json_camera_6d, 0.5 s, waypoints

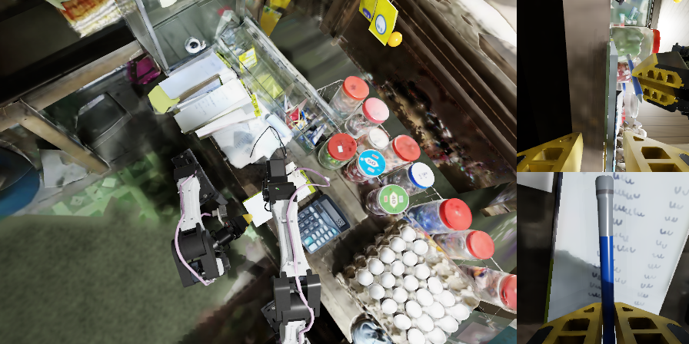R 77 80 913, 12 9 99, 70 70 -15, 7. L -32 164 942, 80 -57 17, 2 -27 -96, 27. Camera 955, 0 -21 -98
{"right": {"position": [0.077, 0.080, 0.913], "rotation": [0.709, -0.705, -0.018, 0.696, 0.703, -0.146], "gripper": 0.007}, "left": {"position": [-0.032, 0.164, 0.942], "rotation": [-0.596, -0.775, 0.209, 0.016, -0.271, -0.962], "gripper": 0.027}}

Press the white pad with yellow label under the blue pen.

{"right": {"position": [0.078, 0.081, 0.942], "rotation": [0.714, -0.699, -0.038, 0.685, 0.708, -0.170], "gripper": 0.022}, "left": {"position": [-0.068, 0.189, 0.927], "rotation": [-0.542, -0.819, 0.187, 0.117, -0.294, -0.949], "gripper": 0.028}}
